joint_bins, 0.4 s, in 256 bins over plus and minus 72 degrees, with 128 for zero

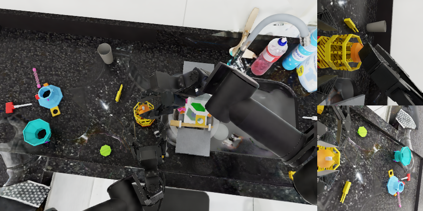R joints -48 -21 67 -87 -10 26 57, 388 129 126, -18 69 -71, 97 26 1, 45. L joints 3 24 -61 -88 21 -23 69, 362 119 54, 93 24 -28, 25 -97 0, 83. Camera 160 48 884, 31 4 -95, 12 -99 0

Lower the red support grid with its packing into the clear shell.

128 127 128 126 128 130 128 111 133 127 131 125 124 130 128 209
